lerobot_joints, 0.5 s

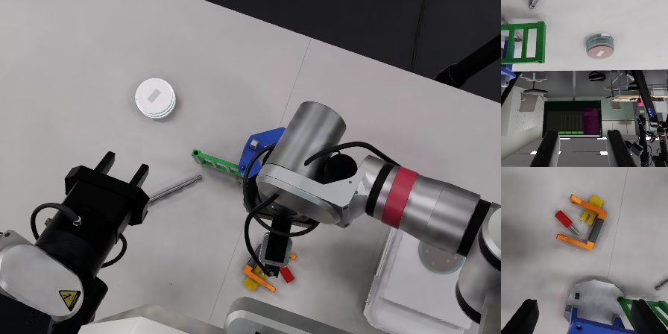R joints -80 -25 83 -83 105 -75 -19, 256 0 128, -20 -1 -98, -13 99 2, 85. L joints -45 70 -109 -136 -47 89 149, 232 240 204, 83 -2 -56, 2 100 -1, 42. Camera 165 19 1067, 15 5 -99, 33 -94 0
{"right_j1.pos": -80.4, "right_j2.pos": -25.3, "right_j3.pos": 83.0, "right_j4.pos": -83.4, "right_j5.pos": 104.8, "right_j6.pos": -74.7, "right_j7.pos": -19.4, "right_grip.pos": 97, "left_j1.pos": -45.3, "left_j2.pos": 69.7, "left_j3.pos": -109.3, "left_j4.pos": -135.7, "left_j5.pos": -46.6, "left_j6.pos": 89.1, "left_j7.pos": 148.7, "left_grip.pos": 48}

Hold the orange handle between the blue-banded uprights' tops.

{"right_j1.pos": -67.3, "right_j2.pos": -14.8, "right_j3.pos": 80.7, "right_j4.pos": -69.2, "right_j5.pos": 108.7, "right_j6.pos": -74.8, "right_j7.pos": -4.9, "right_grip.pos": 99, "left_j1.pos": -45.3, "left_j2.pos": 69.7, "left_j3.pos": -109.3, "left_j4.pos": -135.7, "left_j5.pos": -46.6, "left_j6.pos": 89.1, "left_j7.pos": 148.7, "left_grip.pos": 48}
